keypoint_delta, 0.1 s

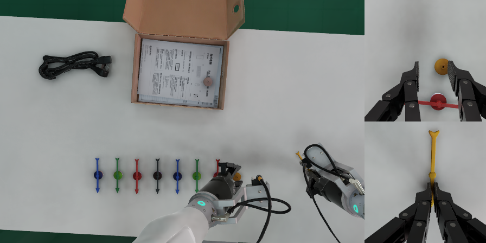R 356 822 -205, 2 100 -3, 83 0 56, 3. L 144 785 -201, 43 90 5, 13 0 -99, 35. Camera 835, 0 100 -7, 100 0 0

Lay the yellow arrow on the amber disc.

R500500500503500502496500497 L478474548513496514494496519
